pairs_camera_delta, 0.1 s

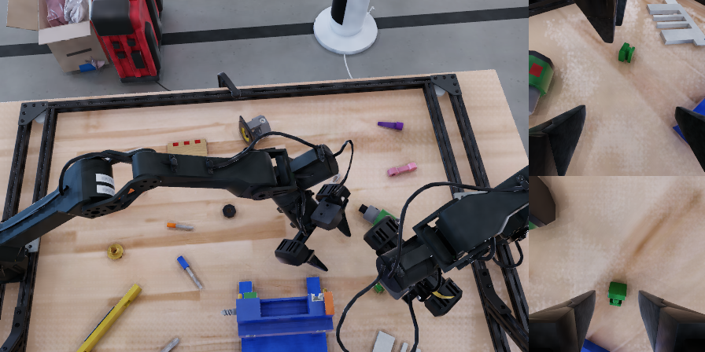R 240 181 860, -16 45 88, 64 72 -25, 40. L 131 137 889, 60 71 37, -58 70 -42, 80. Camera 904, -1 -44 -90

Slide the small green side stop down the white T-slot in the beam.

R: position x=+3 y=+3 z=+2 rotation rx=+10.5 ry=-3.6 rz=-13.3 grip=-1 | L: rotation rx=+0.0 ry=+0.1 rz=+0.0
